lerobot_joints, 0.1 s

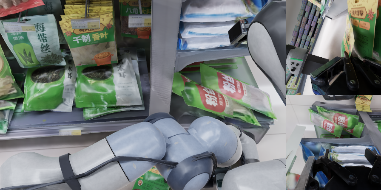R joints 3 -70 1 -148 -3 106 2, 289 -252 667, 46 -3 -89, -3 100 -4, 88. L joints -67 80 -10 -68 31 67 72, 208 -73 84, 11 98 -18, 40 -21 -89, 4. Camera -212 59 1130, 62 -6 -78, -10 -100 0
{"right_j1.pos": 3.4, "right_j2.pos": -70.2, "right_j3.pos": 0.5, "right_j4.pos": -147.6, "right_j5.pos": -2.8, "right_j6.pos": 105.6, "right_j7.pos": 1.8, "right_grip.pos": 100, "left_j1.pos": -66.8, "left_j2.pos": 79.7, "left_j3.pos": -10.2, "left_j4.pos": -67.7, "left_j5.pos": 30.9, "left_j6.pos": 67.4, "left_j7.pos": 72.3, "left_grip.pos": 5}

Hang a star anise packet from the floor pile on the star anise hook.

{"right_j1.pos": 3.4, "right_j2.pos": -70.2, "right_j3.pos": 0.5, "right_j4.pos": -147.6, "right_j5.pos": -2.8, "right_j6.pos": 105.6, "right_j7.pos": 1.8, "right_grip.pos": 100, "left_j1.pos": -65.1, "left_j2.pos": 70.7, "left_j3.pos": -10.9, "left_j4.pos": -78.5, "left_j5.pos": 30.5, "left_j6.pos": 68.6, "left_j7.pos": 71.1, "left_grip.pos": 0}
